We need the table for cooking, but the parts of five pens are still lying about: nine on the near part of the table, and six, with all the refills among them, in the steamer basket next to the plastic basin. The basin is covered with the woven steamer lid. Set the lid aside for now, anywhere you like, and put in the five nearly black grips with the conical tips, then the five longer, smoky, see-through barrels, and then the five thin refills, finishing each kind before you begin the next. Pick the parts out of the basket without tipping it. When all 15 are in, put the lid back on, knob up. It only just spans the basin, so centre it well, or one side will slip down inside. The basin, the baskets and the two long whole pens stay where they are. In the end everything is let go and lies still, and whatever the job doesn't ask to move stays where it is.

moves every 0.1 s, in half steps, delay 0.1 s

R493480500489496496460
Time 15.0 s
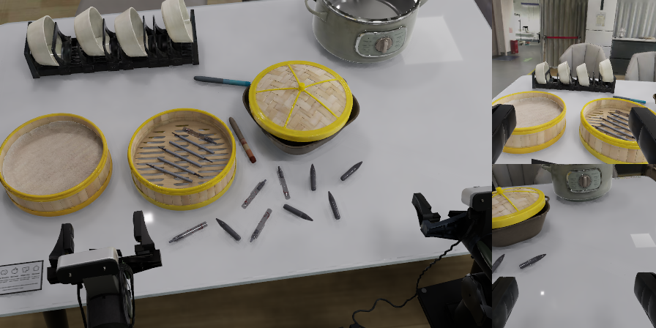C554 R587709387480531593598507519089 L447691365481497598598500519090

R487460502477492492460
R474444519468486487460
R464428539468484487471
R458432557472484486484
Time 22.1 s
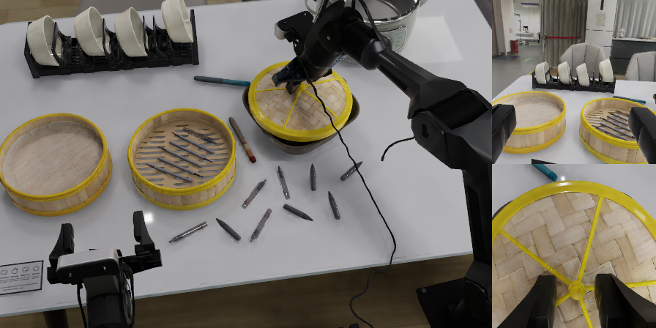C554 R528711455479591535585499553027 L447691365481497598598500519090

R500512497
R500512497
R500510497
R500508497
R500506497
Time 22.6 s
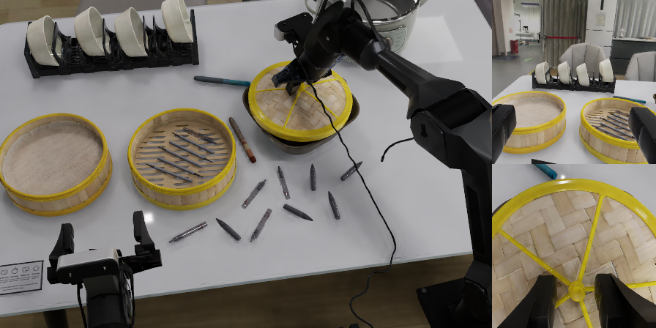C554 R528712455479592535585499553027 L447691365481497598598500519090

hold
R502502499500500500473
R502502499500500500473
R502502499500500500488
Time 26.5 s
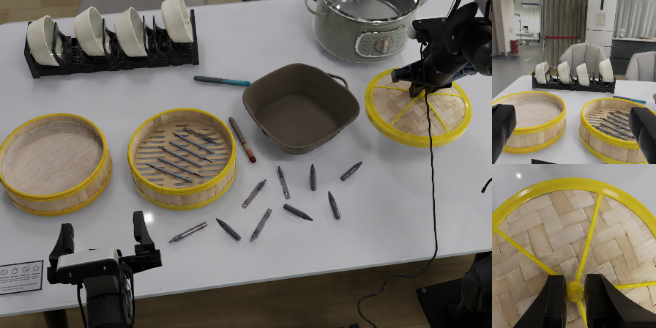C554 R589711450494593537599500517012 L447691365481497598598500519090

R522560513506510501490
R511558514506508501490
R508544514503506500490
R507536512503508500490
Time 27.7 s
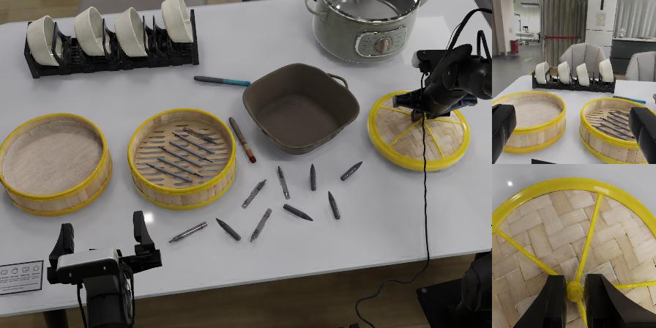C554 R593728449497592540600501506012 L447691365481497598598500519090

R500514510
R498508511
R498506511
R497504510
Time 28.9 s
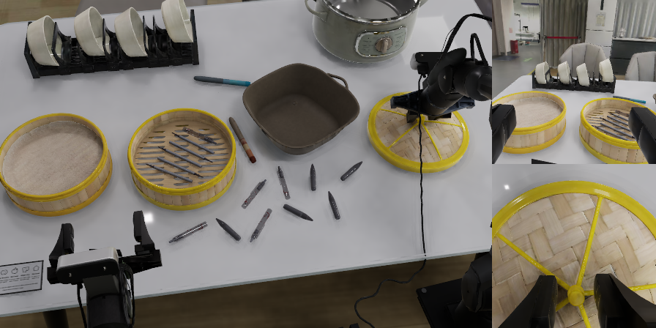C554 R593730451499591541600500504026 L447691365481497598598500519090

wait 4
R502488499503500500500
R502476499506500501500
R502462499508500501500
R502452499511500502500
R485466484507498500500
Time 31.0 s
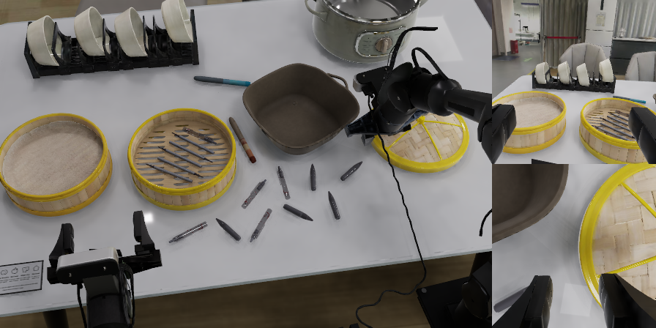C554 R566726432497594534594491533034 L447691365481497598598500519090

R459514446486484491500
R457514442484482489500
R447516437483478488500
R458514451487482490500
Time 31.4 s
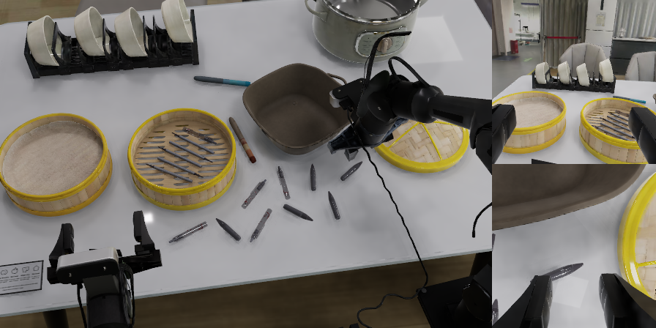C554 R557727424497596528589490545034 L447691365481497598598500519090

R457516452486482491500
R453518448484480489500
R444520439482476489500
R459518448486482491500
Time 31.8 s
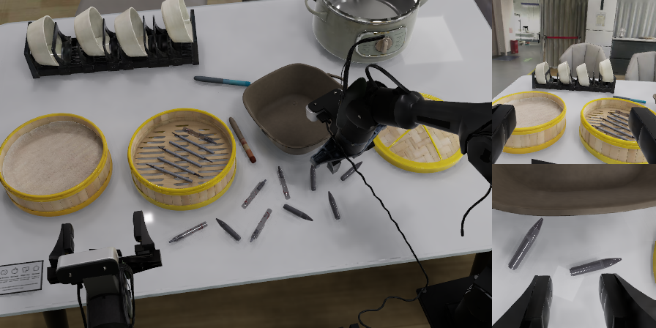C554 R547727418497597523582489556034 L447691365481497598598500519090

R459518448484482492500
R453520445483480490500
R448522441482478489500
R460520447484482489500
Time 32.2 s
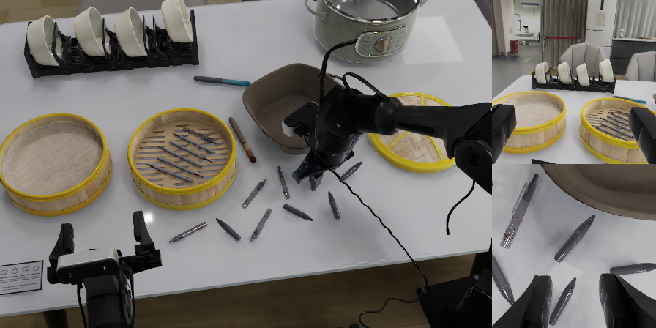C554 R538729411496598517575491566034 L447691365481497598598500519090

R471520454486484491500
R477520460486484491500
R481520462486484491500
R486518465487486492500
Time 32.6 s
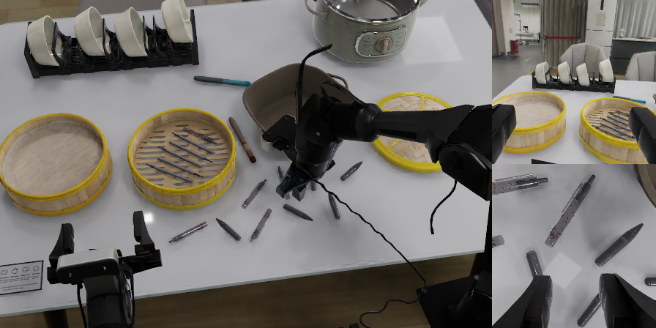C554 R530731405496599513567493574034 L447691365481497598598500519090

R490516467488488491500
R498514474490492493500
R502514476488492491500
R503516478488490491500
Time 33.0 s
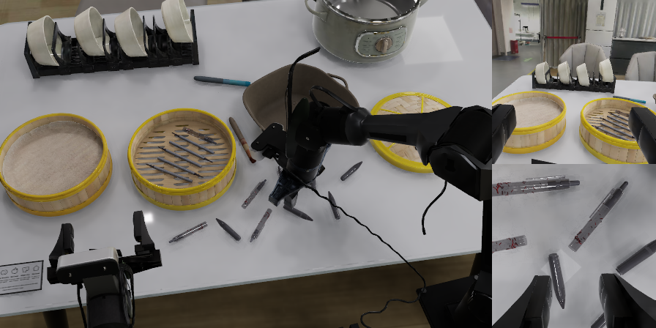C554 R526732402496599510562495579034 L447691365481497598598500519090

R503518478487488492500
R503520478487486492500
R505518476487488492500
R508514481490492493500
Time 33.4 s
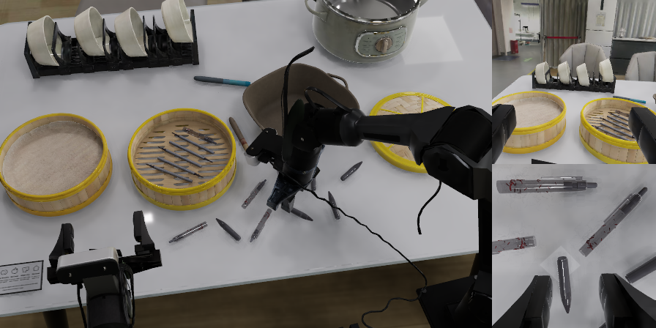C554 R525734401496600506556497583034 L447691365481497598598500519090

R511508482492496493500
R514506485492500493500
R514506485492502493500
R515506486492502493500
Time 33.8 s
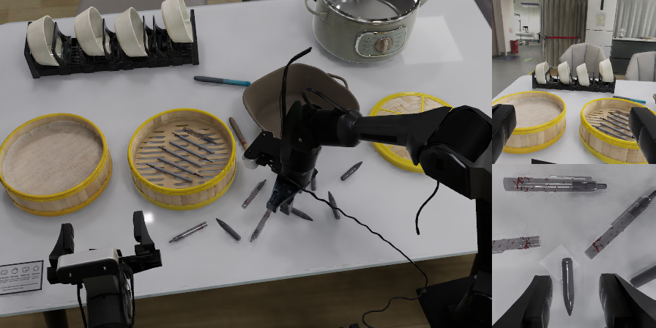C554 R524734401496600505553498585034 L447691365481497598598500519090

R515506486492502493500
R512506489494500495500
R508504491
R506502495
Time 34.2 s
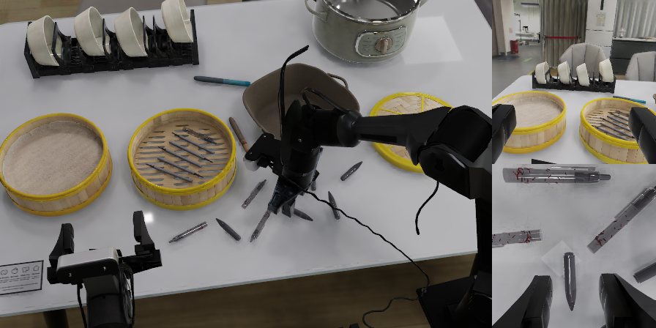C554 R525735400498600503554499584034 L447691365481497598598500519090

R505502496
R503502498
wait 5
R500512497498500497491
R496520495496500495491
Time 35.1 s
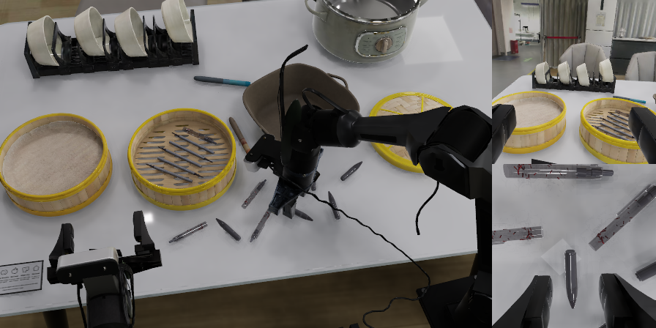C554 R525735399498600502553499585032 L447691365481497598598500519090

R496522495496498495495
R493516498
R491510502
R492510503500500500500
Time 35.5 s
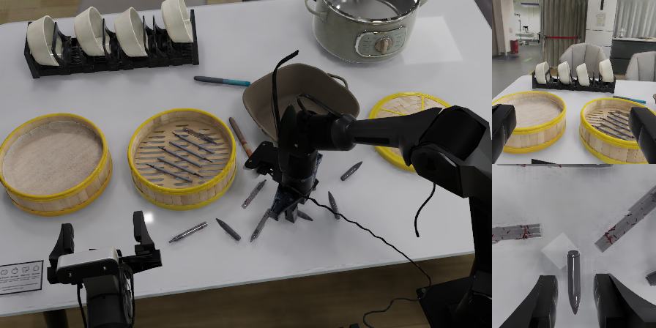C554 R526739398502600499553500585025 L447691365481497598598500519090

R491512504499500498500
R491514504
R489508506
R489502506
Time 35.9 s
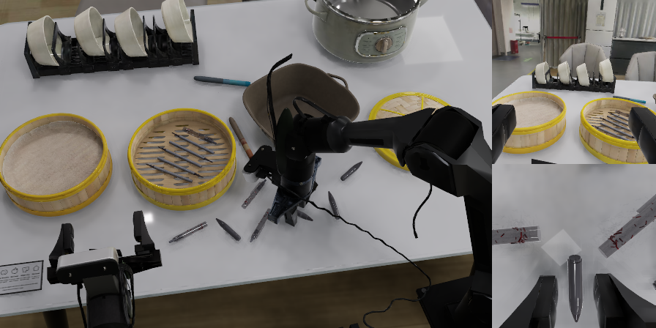C554 R526741398503600498553500585025 L447691365481497598598500519090

R491502504
R491500504
R491500504
R491502504
R494502505
R495500504
hold
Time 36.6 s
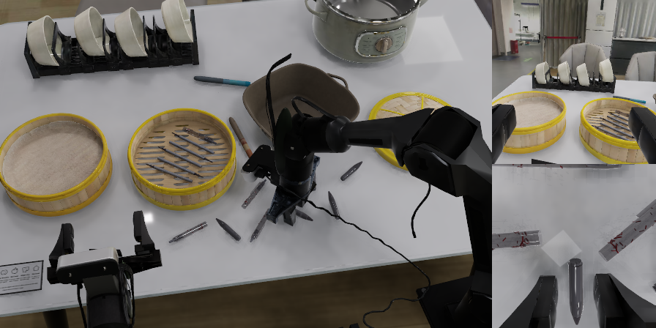C554 R526741398503600498553500585025 L447691365481497598598500519090

hold
hold
R500500500499500498475
R500500500499500498475
R503502500499500498489
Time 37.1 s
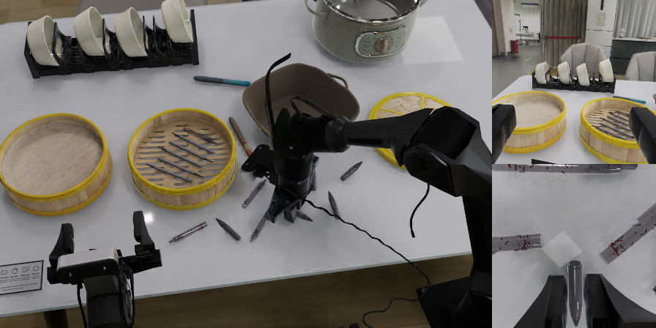C554 R525741398503600498553500585010 L447691365481497598598500519090

R503502500500500500492
R503502500500500500492
R502502499500500500492
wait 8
R502482499
R502462499502502499492
R501424502505506504492
R498384504509512508492
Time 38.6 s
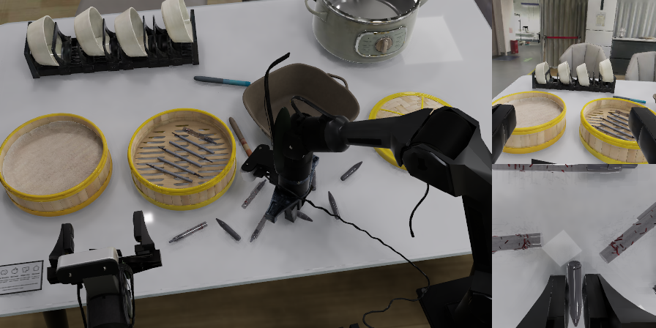C554 R526740398503600498553500585009 L447691365481497598598500519090

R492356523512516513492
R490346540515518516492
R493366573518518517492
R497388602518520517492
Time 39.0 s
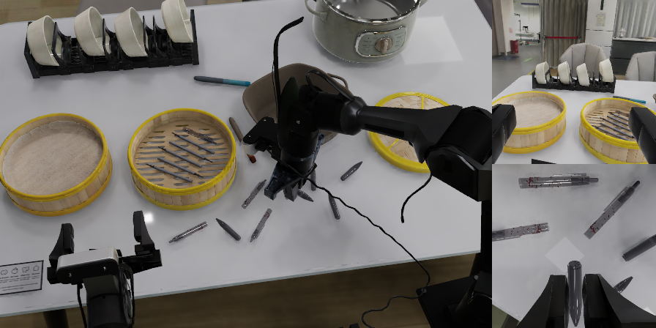C554 R524722400498600502559499581004 L447691365481497598598500519090

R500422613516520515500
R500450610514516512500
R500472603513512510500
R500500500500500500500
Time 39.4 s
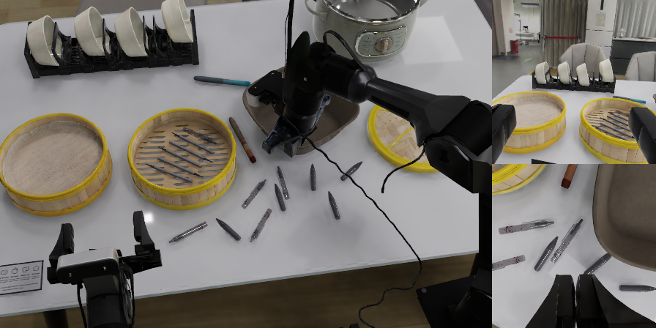C554 R523712416492599509567498574000 L447691365481497598598500519090

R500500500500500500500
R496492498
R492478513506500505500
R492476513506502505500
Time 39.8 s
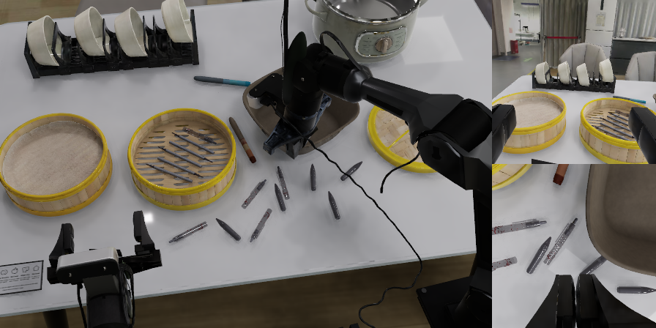C554 R525716416495600507568498574000 L447691365481497598598500519090

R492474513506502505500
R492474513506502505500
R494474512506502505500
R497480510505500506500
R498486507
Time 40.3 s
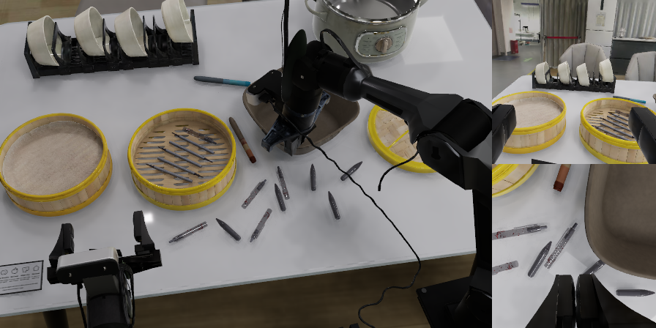C554 R524714417494599508568498573000 L447691365481497598598500519090

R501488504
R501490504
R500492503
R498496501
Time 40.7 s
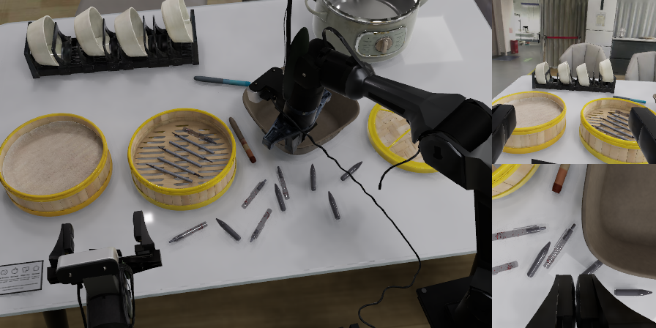C554 R524713418493599509568498573000 L447691365481497598598500519090

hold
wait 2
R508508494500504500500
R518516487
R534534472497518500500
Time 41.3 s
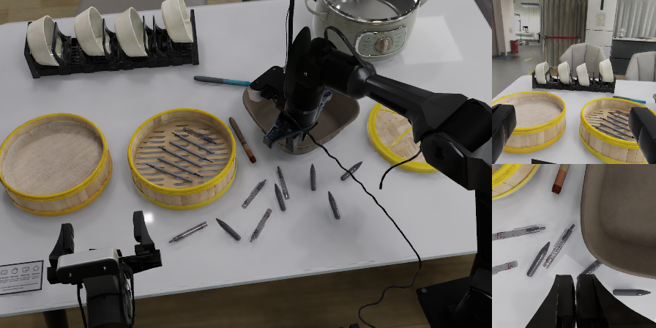C554 R524713418492599510568498573000 L447691365481497598598500519090

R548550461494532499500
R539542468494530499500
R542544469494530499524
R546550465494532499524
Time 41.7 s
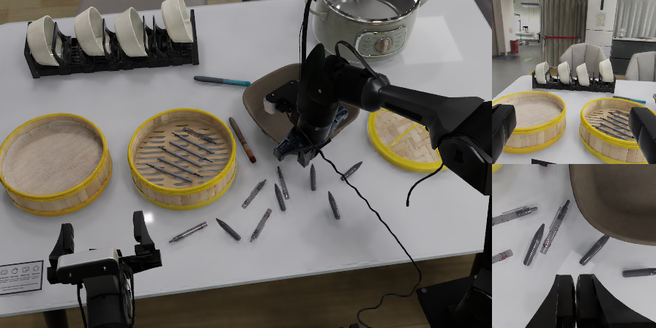C554 R530718412493599508577500564004 L447691365481497598598500519090

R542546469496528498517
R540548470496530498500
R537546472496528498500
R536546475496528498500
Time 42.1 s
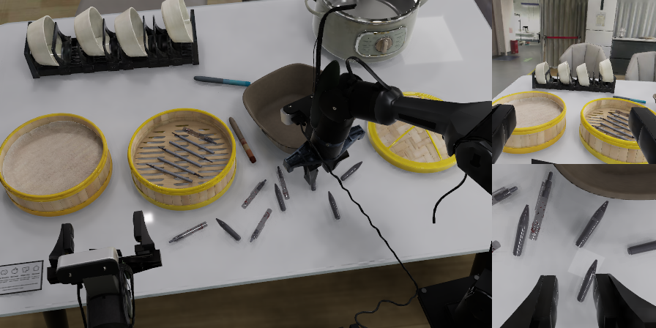C554 R536723407494599508586502551024 L447691365481497598598500519090

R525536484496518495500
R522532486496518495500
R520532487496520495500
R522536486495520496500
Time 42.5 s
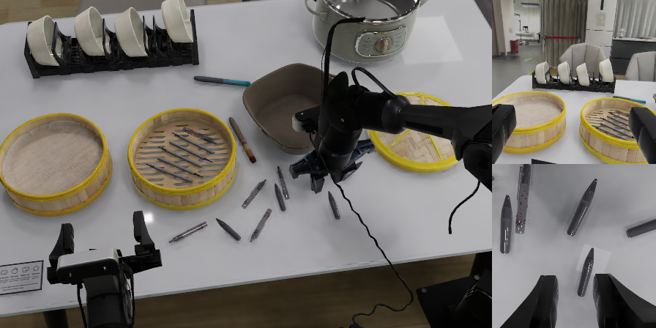C554 R539726404494600508591502540024 L447691365481497598598500519090

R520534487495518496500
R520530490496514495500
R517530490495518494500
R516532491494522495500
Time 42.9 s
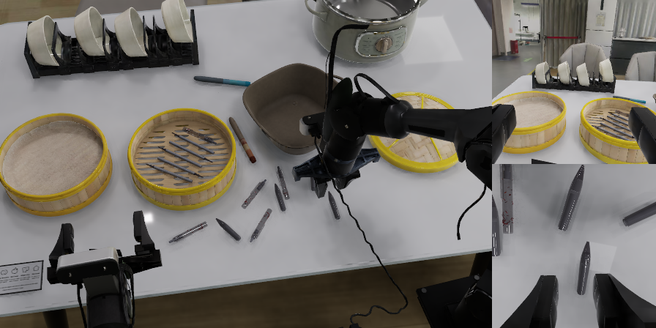C554 R541729403495600508595503531024 L447691365481497598598500519090

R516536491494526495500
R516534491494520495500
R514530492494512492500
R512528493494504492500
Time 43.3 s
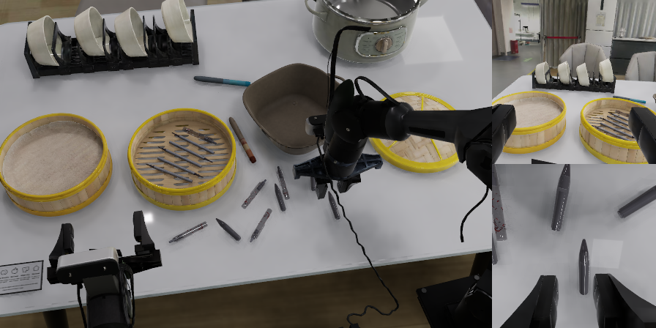C554 R541730403495600508598504520024 L447691365481497598598500519090

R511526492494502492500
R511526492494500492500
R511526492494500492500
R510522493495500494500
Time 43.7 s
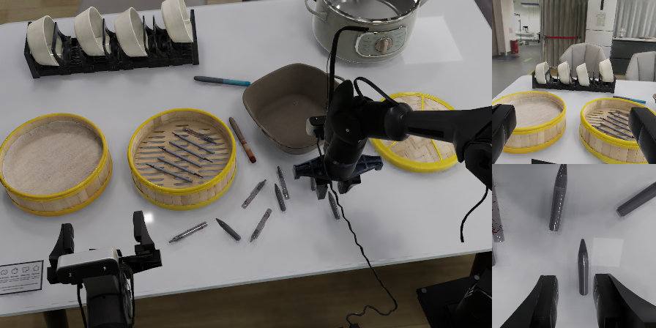C554 R542731402496600507598503519024 L447691365481497598598500519090

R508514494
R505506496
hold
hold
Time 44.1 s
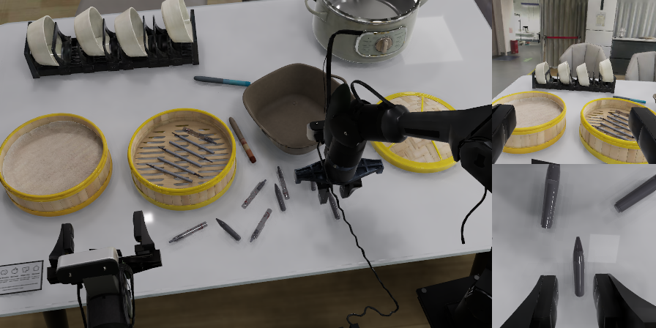C554 R543733402498600505598501518024 L447691365481497598598500519090

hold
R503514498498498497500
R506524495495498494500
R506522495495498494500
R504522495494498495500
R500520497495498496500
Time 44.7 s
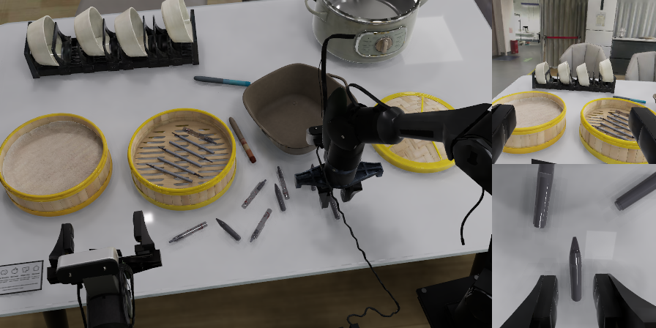C554 R544736401501600503598499519024 L447691365481497598598500519090

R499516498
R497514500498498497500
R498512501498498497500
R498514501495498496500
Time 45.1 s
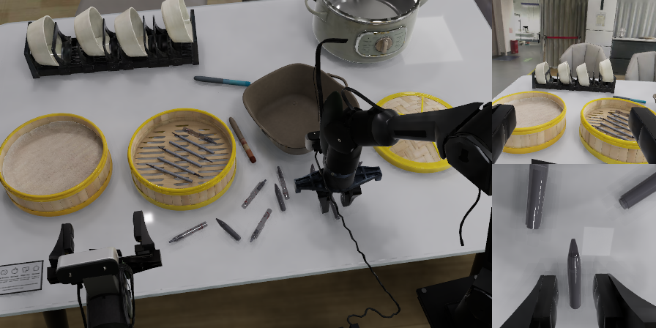C554 R544739401503600500598497519024 L447691365481497598598500519090

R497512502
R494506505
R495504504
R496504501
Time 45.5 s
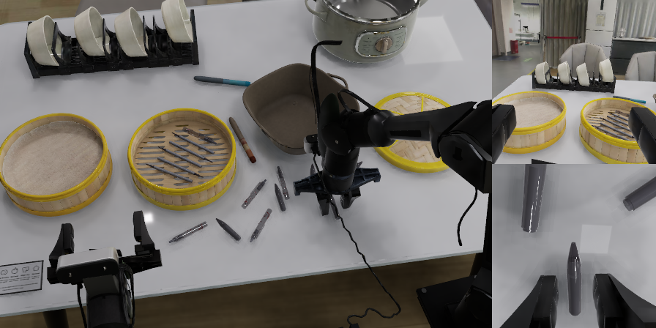C554 R544741401504600499598496520024 L447691365481497598598500519090

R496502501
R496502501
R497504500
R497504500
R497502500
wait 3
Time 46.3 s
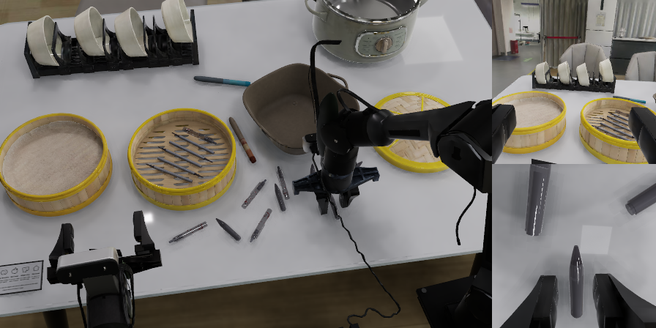C554 R544741401504600500598496520024 L447691365481497598598500519090

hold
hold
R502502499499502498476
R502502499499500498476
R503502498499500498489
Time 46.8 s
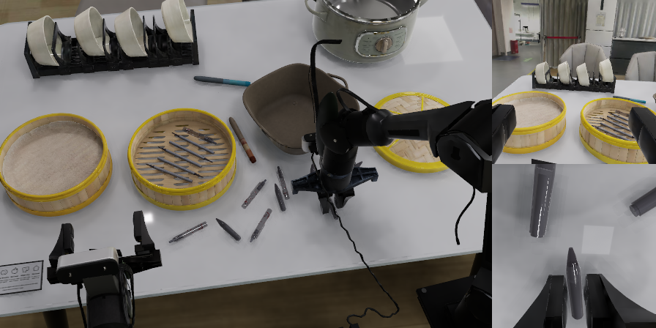C554 R543741401503600499598497520010 L447691365481497598598500519090

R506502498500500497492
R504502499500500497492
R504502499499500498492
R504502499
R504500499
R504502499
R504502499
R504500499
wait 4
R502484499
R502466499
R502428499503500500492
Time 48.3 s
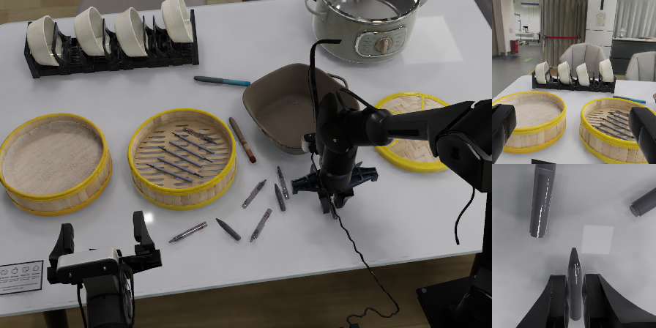C554 R544741401504600498598496520009 L447691365481497598598500519090

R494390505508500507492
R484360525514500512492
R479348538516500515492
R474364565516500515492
